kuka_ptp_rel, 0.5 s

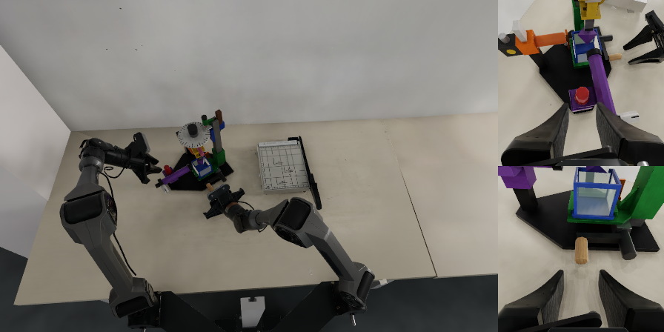R joints 54 132 -67 36 -32 -21, 369 96 -13, 71 45 -55, 55 -84 2, 38. L joints 15 116 -86 -41 67 103, 432 292 115, 23 -56 -80, -92 -38 0, 30. Camera -130 5 992, 53 -3 -85, -6 -100 0

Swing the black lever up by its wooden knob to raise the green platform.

R: PTP_REL {A1 0.18, A2 0.56, A3 -0.30, A4 0.39, A5 -0.77, A6 0.00}
R: GRIP(37.0)
L: GRIP(29.9)
